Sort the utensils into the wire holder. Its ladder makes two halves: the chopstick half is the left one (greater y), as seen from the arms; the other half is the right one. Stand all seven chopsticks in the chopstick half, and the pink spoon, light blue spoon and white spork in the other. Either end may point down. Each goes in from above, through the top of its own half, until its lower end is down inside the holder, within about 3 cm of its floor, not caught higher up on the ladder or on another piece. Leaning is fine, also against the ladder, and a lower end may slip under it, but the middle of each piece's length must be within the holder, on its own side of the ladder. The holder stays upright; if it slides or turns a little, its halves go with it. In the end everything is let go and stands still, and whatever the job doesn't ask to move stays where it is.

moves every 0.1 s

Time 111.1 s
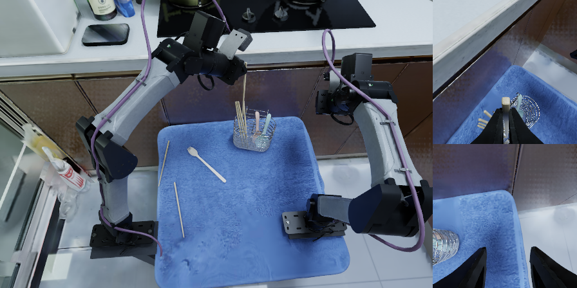C558 R580649379505582557600500491035 L515620389569558544562485423004

L505486502506501496497
L506486502506501496497
L506486502506500496497
L505486502505500496497
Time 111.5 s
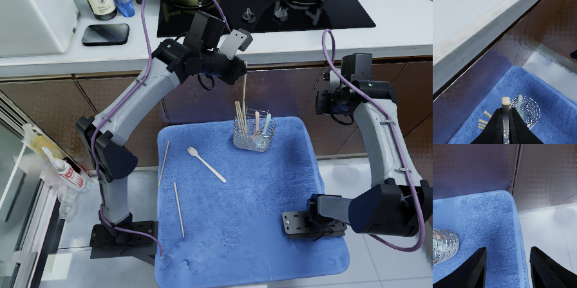C558 R580649379505582557600500491035 L515620389569558544562486423004

L505486502505500496497
L505486502505500496497
L504486502505500496497
L505486502505500496497
L505486502505501496497
L505486502505501496497
L505486502505500496497
L506493503507501495497
L508500503510501494497
L507509501509501494497
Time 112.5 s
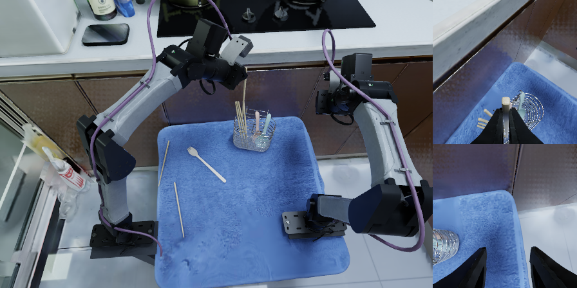C558 R580649379505582557600500491035 L516628389567560543562486423004

L507502499511501492497
L508500498512501490497
L508504497512501490497
L508512497511500491497
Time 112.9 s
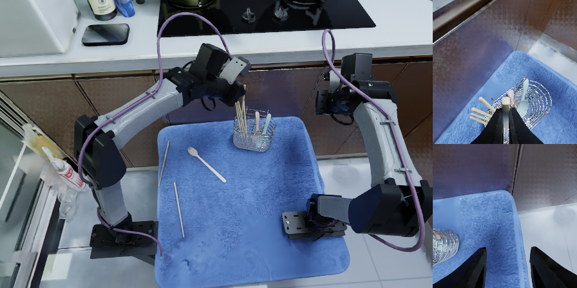C558 R580649379505582557600500491035 L516642387567561542561486422004

L509517498511500491497
L510517499511500490497
L510514500511500490497
L510504501510500490497
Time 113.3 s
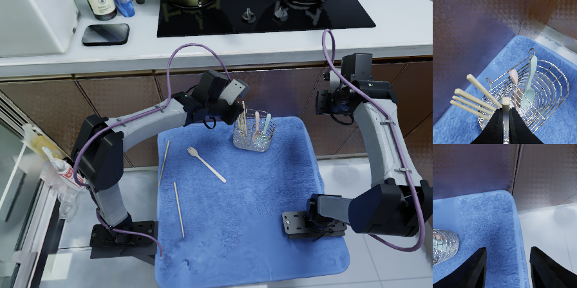C558 R580649379505582557600500491035 L516660384567561542561487422004

L510496502510500490497
L510484503509500490518
L509478504508499491518
L508475504507499492514
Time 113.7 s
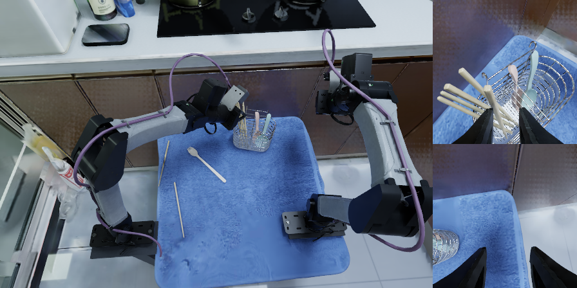C558 R580649379505582557600500491035 L517663384569558544560488421020

L507477504506499493500
L506478503506500493500
L505479503505499494500
L505480502505499494500
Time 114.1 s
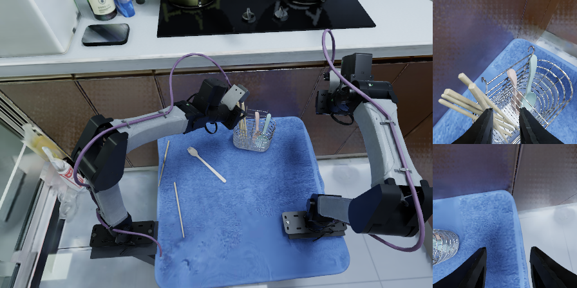C558 R580649379505582557600500491035 L517662384569557544560488421021

L505480502505499494500
L505481502505500494500
L505481502505500494500
L505481501505500494500
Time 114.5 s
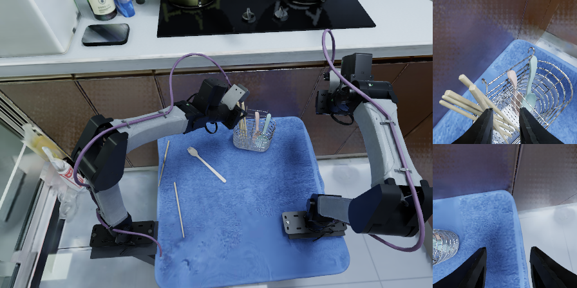C558 R580649379505582557600500491035 L517662384570556544560488421021

L504482501505499495500
L504482502504499495500
L504481501504499495500
L504481501504500495500
L504481501504500495500
L504481501504500495500
L504481502504499495500
L504481502505499495500
L504481502504499495500
L504481501504500495500
L504482501504500495500
L504482501504500495500
L503482502504499495500
L503482502504499495500
L503482502504499495500
L503482501504500495500
L504482501504500495500
L503482501504500495500
L503483501504500496500
L503483501504499496500
L499473499504499496500
L495464496503499496500
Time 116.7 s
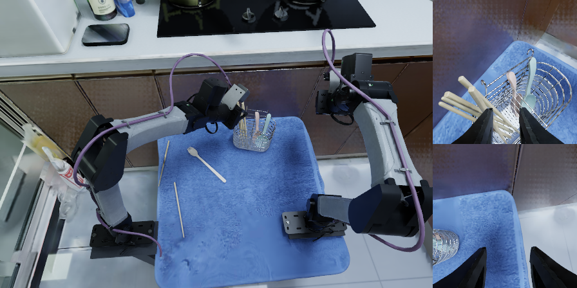C558 R580649379505582557600500491035 L518662384570556545560488421021

L481457487495495498500
L469452479487490501500
L456473471477484505500
L446500465469480509500
